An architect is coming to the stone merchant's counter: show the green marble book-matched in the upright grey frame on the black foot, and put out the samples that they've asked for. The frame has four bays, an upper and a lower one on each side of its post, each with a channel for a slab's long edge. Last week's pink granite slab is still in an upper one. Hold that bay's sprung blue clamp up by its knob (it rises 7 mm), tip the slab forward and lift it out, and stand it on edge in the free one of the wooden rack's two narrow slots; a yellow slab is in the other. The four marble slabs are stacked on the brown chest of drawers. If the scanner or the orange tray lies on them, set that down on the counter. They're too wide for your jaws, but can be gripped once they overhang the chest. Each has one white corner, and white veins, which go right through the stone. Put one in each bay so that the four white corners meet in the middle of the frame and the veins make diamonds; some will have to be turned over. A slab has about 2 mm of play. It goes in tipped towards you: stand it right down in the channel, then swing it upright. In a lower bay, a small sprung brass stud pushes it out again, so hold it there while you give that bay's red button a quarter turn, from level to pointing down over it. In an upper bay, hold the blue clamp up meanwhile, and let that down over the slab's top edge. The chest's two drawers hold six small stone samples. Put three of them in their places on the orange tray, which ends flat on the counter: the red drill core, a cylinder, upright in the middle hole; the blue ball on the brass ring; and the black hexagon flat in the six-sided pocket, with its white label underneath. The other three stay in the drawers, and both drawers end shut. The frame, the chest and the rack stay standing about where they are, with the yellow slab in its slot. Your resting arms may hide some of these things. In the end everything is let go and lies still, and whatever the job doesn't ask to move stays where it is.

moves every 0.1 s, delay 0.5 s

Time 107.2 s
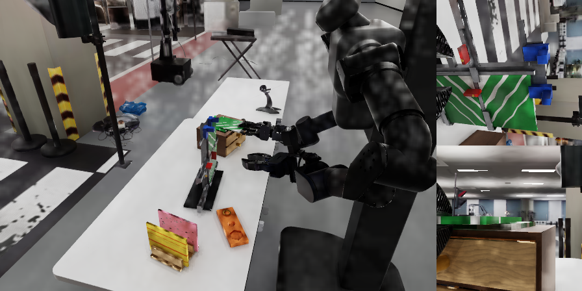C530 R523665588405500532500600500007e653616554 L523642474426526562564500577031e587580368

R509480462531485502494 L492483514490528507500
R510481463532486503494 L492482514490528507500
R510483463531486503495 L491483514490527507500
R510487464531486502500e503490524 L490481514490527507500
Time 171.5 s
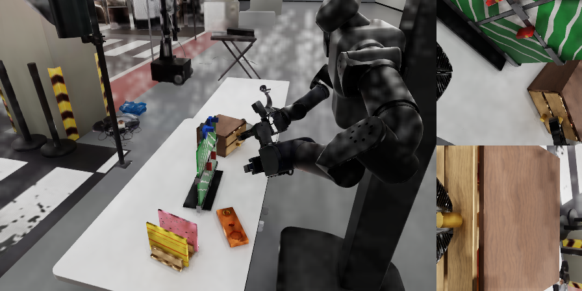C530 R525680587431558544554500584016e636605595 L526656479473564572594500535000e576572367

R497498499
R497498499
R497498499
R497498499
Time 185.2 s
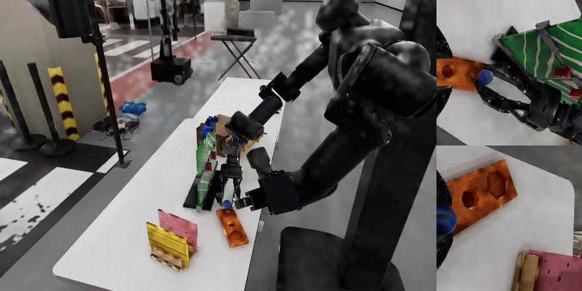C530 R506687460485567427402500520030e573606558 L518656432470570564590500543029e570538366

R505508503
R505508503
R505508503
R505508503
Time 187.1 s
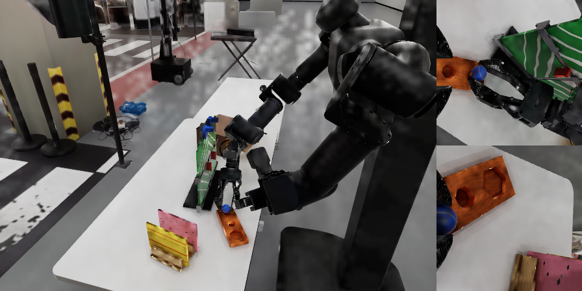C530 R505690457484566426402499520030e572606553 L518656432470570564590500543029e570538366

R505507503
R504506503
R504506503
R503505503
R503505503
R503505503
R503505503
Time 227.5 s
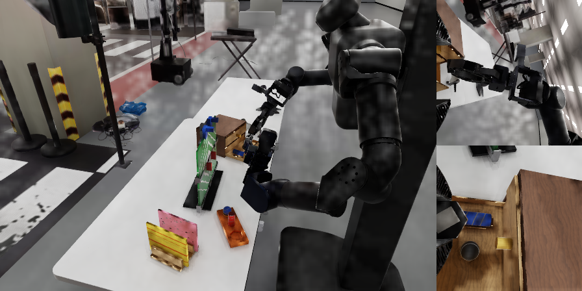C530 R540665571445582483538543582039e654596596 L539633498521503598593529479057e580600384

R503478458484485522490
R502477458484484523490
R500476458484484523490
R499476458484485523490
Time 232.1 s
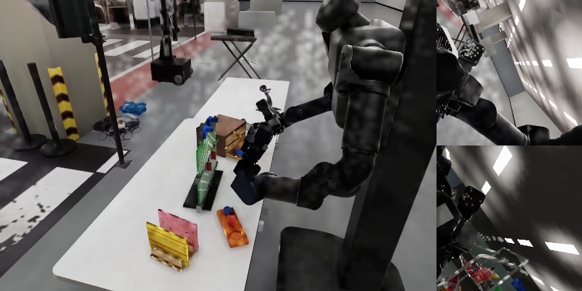C530 R543629513462465414420558512047e644614576 L544629514536491593587540471039e575612401

R510512525502502499505 L495506490495497499490
R516518537502503498500 L493512481491495498490
R514531540508512493500 L490520466484492496490
R509539537514520488500 L489525458479489495490
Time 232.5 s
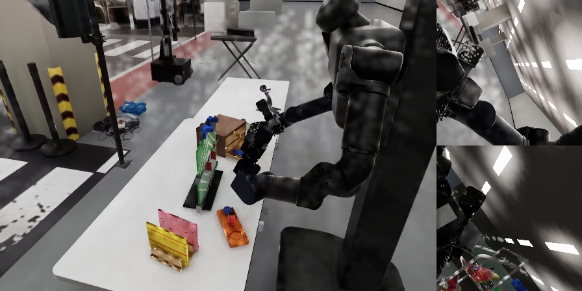C530 R543629513462465414419558512047e644614576 L544629514535490593587540471039e575612401

R510541531517523486479 L488527452477489496490
R508538526518524486479 L490526453478489495490
R508536523518525486484 L489527453477488495490
R508535523517525486494 L489528453477489495490
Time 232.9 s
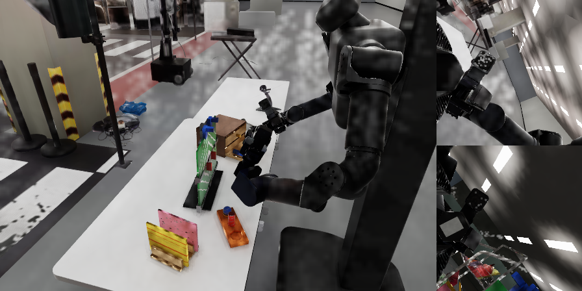C530 R547634524458469415421559518053e649611579 L540632508529499596590535473039e576607394

R508536523517525487500 L489527453477489494490
R507536523517525487500 L489528453477488494490
R507535523517525486500 L489527453477489495490
R507534522517525486500 L489527453477489495490
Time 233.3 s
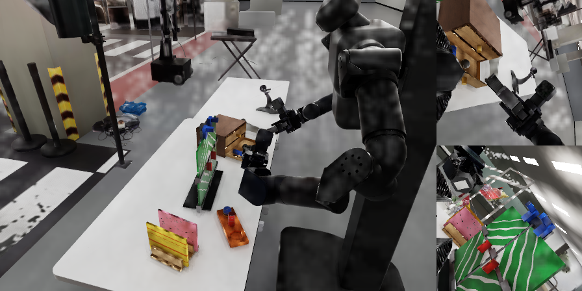C530 R548651537427500431446562557036e664602577 L533644489512529595596521481039e578589375

R507535519516525487500 L488527453477488495490
R506535519516525487500 L488527453477488495490
R505535518515523487500e489515482 L486526454477489495490
R503532517514522488500e482519489 L484525454478489495490
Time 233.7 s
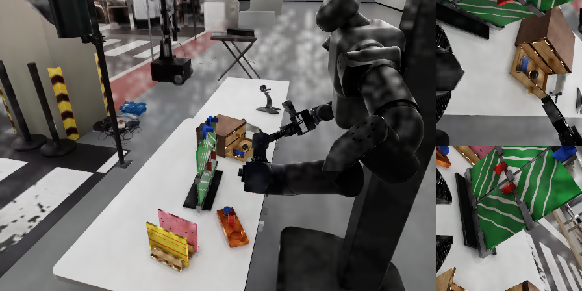C530 R550667548411530467485550586033e675597566 L527656468500559581600508494039e576570366

R501526511512517491500 L485523460480489496490
R500522506509513493500 L486522464482490496490
R501517506507510494500e484514501 L492523478489493497490
R501512504505507496500e487511513 L496526487495496499490
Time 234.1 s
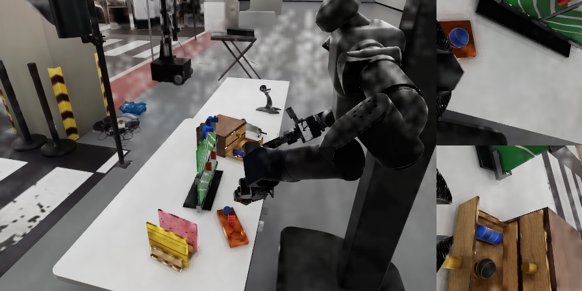C530 R553681559415551512527524593033e676599552 L522669447493584555599501511039e574562365

R498505500502502499500 L502523493
R499503497 L503518497
Re498501513 L502509500
Re498501513 L502504501
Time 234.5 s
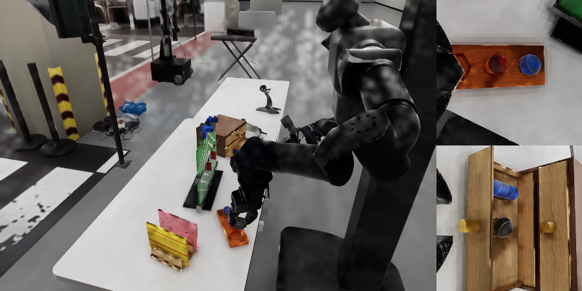C530 R554691566429557541552504585033e670605546 L516679431493596528597500525039e573570367

hold
hold
L502501500
L502501500
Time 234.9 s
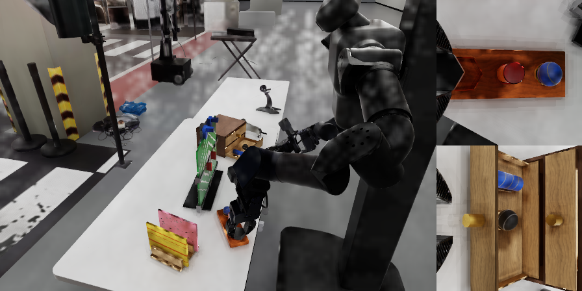C530 R554693566432557545556501583033e667608549 L516686428492597525596501528039e573576369

hold
hold
hold
hold
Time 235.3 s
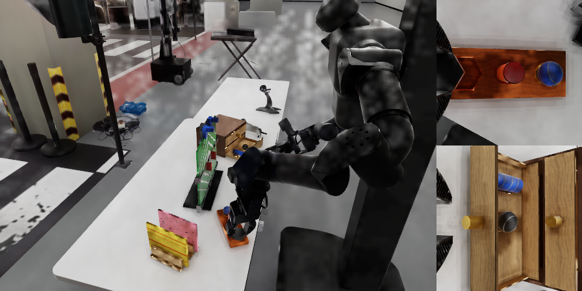C530 R553693566431557545555501583033e666608552 L516687428492597525596500528039e573577370

hold
R493499505 L499502503
R486499509 L497502506
R482498512e486508519 L497503509
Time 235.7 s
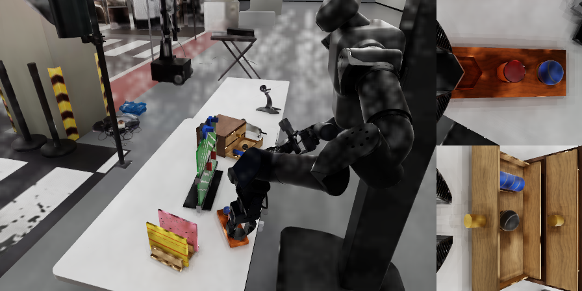C530 R554694566432557545555500583033e666608552 L516687428493597525596500528039e573577370

R481498512e485507523 L497505509
R483498508 L498507508
R487499506 L498507505
R487500508 L498506502
R484500511e487505514 L499505500
R480499515e483506516 L499504500
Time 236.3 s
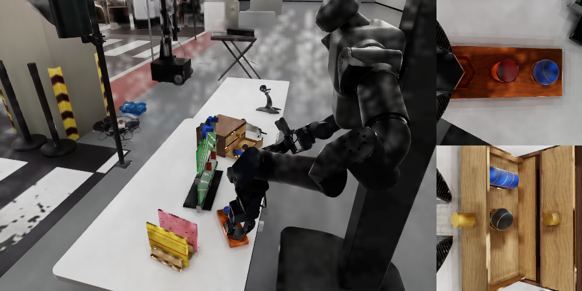C530 R550694569432558545556500583033e663610556 L515688430493597525596500527039e573580371

R476498516 L499504500
R474498516 L499505500
R472497519 L500506499
R473497519 L500506499
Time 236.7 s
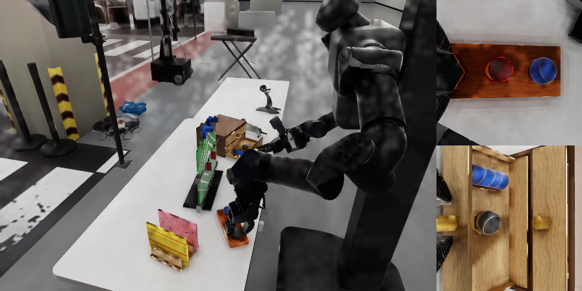C530 R544694572432558545555501583033e659612560 L515691432493597525596500527039e573583373

R474497519 L499504500
R477498516 L499503500
R480498515e483503511 L500503500
R486498510e488501510 L500502500
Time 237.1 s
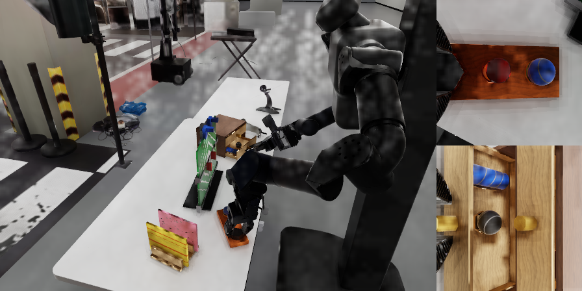C530 R535694578432558545555501583033e652615564 L515692433493596526596500527039e573583373

R491498507
R496499502
R498499501
hold
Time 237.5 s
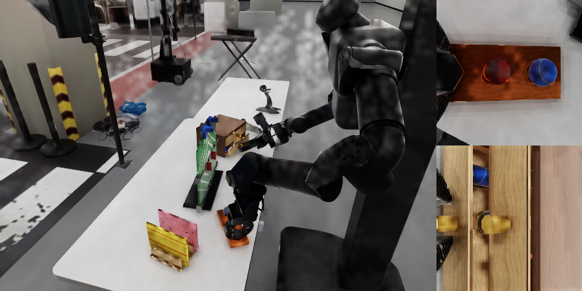C530 R526694584432558545555501583033e646617567 L515693433493596525596500527039e573584374

hold
hold
hold
hold
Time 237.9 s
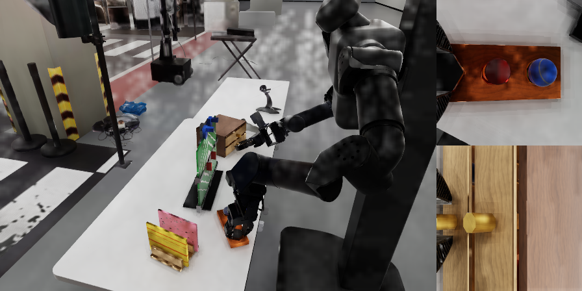C530 R523694586432557545555500583033e643617569 L515693433493596525596500527039e573584374

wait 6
R499500501
R498500501
R498500501 L500502500499500499514
R497500502 L500502500499500499508
R499499501 L501501500500500500511
R501497500 L501498499500500500506
R511490493 L500490499
R521484487 L498483500
R530482480 L498467499502499501500
R533479477 L500455497503499502500
R529481478 L501458486509499505500
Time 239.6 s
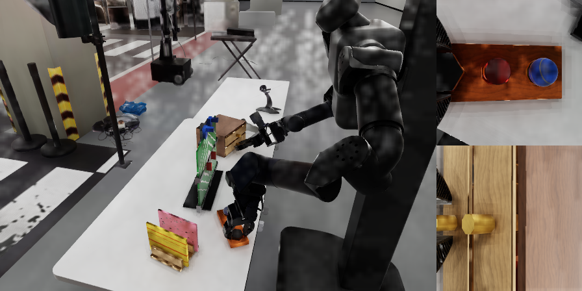C530 R523694586432558545555500583033e643617569 L515693433494597525596499527048e572584374

R525485481 L507468482515498506500
R515493489 L507485478508498503500
R511497492 L509490480507498502500
R510495493 L510486483513497504500
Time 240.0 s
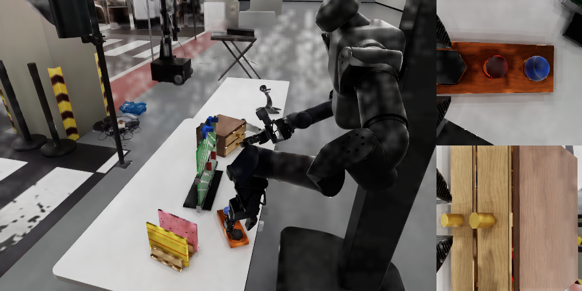C530 R531686582431556546556500583033e650614570 L516684432494596527596498529051e573577370

R508497494 L511490473510498504500
R504501496 L513493477509498502500
R503502498 L508494485507498501500
R502502498 L506497487504498501500
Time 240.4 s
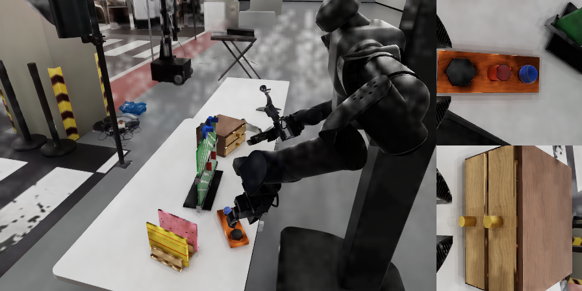C530 R538680576431557545555501583033e658610570 L517672427486590542595500531051e572552365

R502502498 L503498494
R502502498 L501500497
R502502499
R502501500
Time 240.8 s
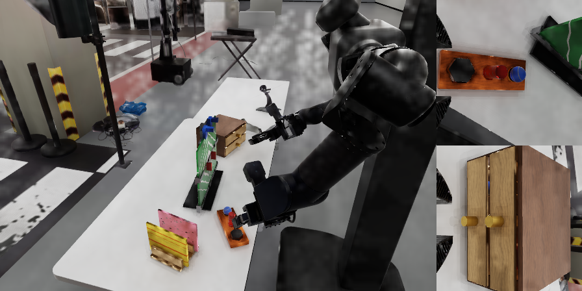C530 R540679575431557545555501583033e659609570 L520667421480581556594500534051e570541365

hold
hold
hold
hold
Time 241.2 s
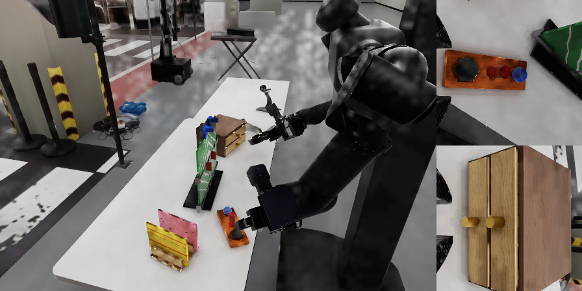C530 R540679575431557545555501583033e660609570 L521666418478579557593500535051e570540365

hold
hold
hold
hold
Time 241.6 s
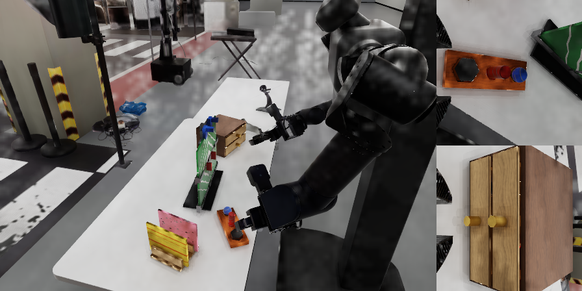C530 R540679575432557545555500583033e660609570 L521666418478579557593500535051e570540365

hold
hold
hold
hold
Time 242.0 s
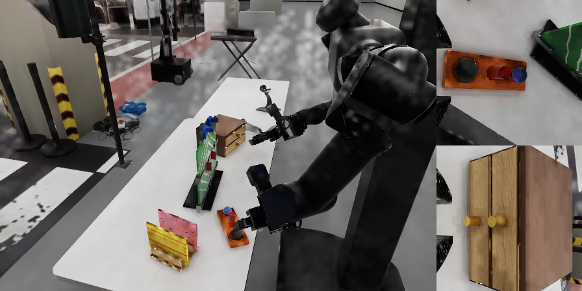C530 R540679575432557545555500583033e660609570 L521666418478579557594500535051e570540365

hold
hold
hold
hold
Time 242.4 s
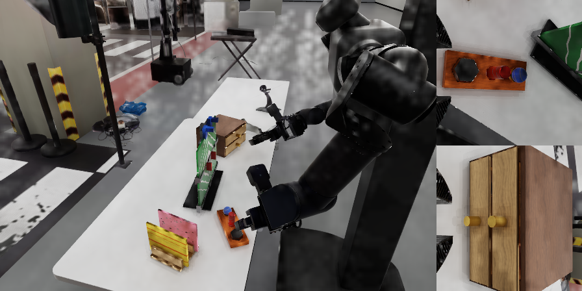C530 R540679575432557545555500583033e660609570 L521666418478579557594500535051e570540365

done
